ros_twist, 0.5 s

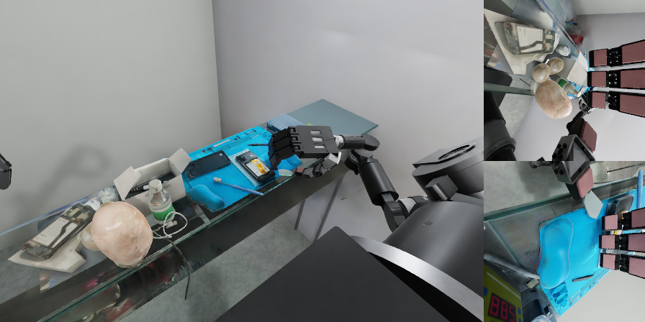R 496 -534 19, -24 81 -53, 94 33 8, 65, tips -27 91 161, -17 157 182, -23 181 159, -22 200 132. L 588 174 282, -59 -78 19, -74 62 26, 40, tips -21 -99 156, -32 -139 155, -37 -159 131, -36 -177 103. Base. Head -36 41. Camera 96 -37 595, 61 -44 -66, -58 -82 0

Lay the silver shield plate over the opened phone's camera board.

right_twist: {linear: {x: -0.009, y: -0.014, z: -0.005}, angular: {x: 0.01, y: -0.03, z: -0.17}}
right_gripper: {position: 0.064}
right_thumb: {thumb_x: 0.000, thumb_y: 0.000, thumb_z: 0.000}
right_index: {index_x: 0.000, index_y: 0.000, index_z: 0.000}
right_middle: {middle_x: 0.000, middle_y: 0.000, middle_z: 0.000}
right_ring: {ring_x: 0.000, ring_y: 0.000, ring_z: 0.000}
left_twist: {linear: {x: 0.000, y: 0.000, z: 0.000}, angular: {x: 0.00, y: 0.00, z: 0.00}}
left_gripper: {position: 0.039}
left_thumb: {thumb_x: 0.000, thumb_y: 0.000, thumb_z: 0.000}
left_index: {index_x: 0.000, index_y: 0.000, index_z: 0.000}
left_middle: {middle_x: 0.000, middle_y: 0.000, middle_z: 0.000}
left_ring: {ring_x: 0.000, ring_y: 0.000, ring_z: 0.000}
cmd_vel: {linear: {x: 0.000, y: 0.000}, angular: {z: 0.002}}
head: {pan: 0.00, tilt: 0.00}
